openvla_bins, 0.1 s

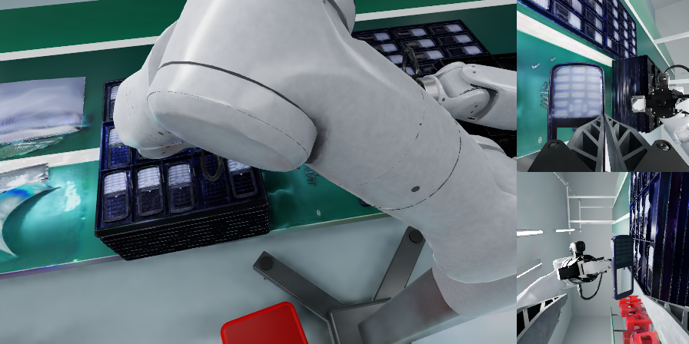R 169 -129 672, -98 16 -9, 1 56 83, 65. L 32 -92 659, 70 -7 71, 58 -52 -63, 1. Camera 762, -1 -56 -83

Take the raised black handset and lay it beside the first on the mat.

128 128 128 128 128 128 205 133 124 128 131 136 117 0
